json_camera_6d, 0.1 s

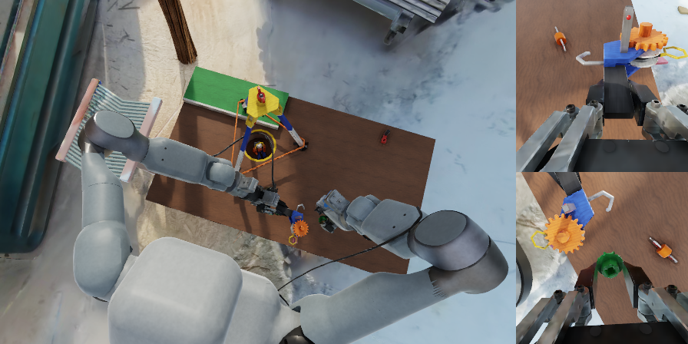R 219 161 1239, -19 17 97, 65 -71 26, 29. L 97 138 1296, 73 44 52, -35 90 -27, 24. Camera 1541, 0 -24 -97
{"right": {"position": [0.219, 0.161, 1.239], "rotation": [-0.734, -0.679, -0.021, 0.652, -0.713, 0.256], "gripper": 0.029}, "left": {"position": [0.097, 0.138, 1.296], "rotation": [0.584, -0.017, -0.812, -0.348, 0.898, -0.269], "gripper": 0.024}}

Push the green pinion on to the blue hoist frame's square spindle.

{"right": {"position": [0.218, 0.162, 1.239], "rotation": [-0.733, -0.679, -0.024, 0.652, -0.713, 0.260], "gripper": 0.000}, "left": {"position": [0.123, 0.140, 1.303], "rotation": [0.596, 0.026, -0.803, -0.347, 0.910, -0.229], "gripper": 0.000}}
